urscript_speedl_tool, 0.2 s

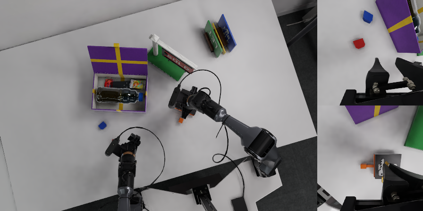R 102 1382 154, -20 98 8, 37 0 93, 9. L -134 1397 -8, -4 87 50, 56 -39 73, 48. Camera 1470, -1 99 10, 100 1 0

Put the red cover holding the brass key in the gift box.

speedl(in_tool([0.000, 0.000, 0.000, 0.00, 0.00, 0.00]), a=5) # right
rq_move(255) # right
speedl(in_tool([0.050, -0.064, 0.017, 0.51, 0.04, -0.38]), a=5) # left
rq_move(131) # left
